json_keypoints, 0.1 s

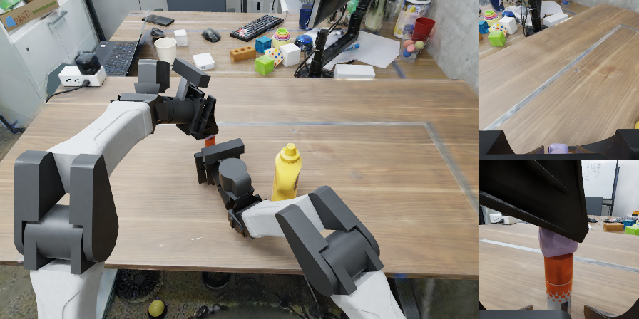R 588 122 25, 92 39 -2, 39 -92 -1, 62. L 595 121 131, 60 -63 -49, -72 -70 0, 38. Camera 12 26 638, 68 3 -73, 2 -100 -1
{"right": {"points": [477.1, 75.1, 27.3, 571.7, 159.5, 25.7, 603.5, 84.2, 25.2]}, "left": {"points": [522.3, 196.5, 190.6, 573.7, 101.1, 131.5, 615.6, 141.6, 131.3]}}

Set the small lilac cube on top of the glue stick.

{"right": {"points": [477.0, 75.4, 27.6, 572.0, 158.7, 25.7, 602.9, 85.7, 25.3]}, "left": {"points": [522.9, 196.8, 192.0, 574.5, 101.4, 133.0, 616.6, 141.8, 133.3]}}
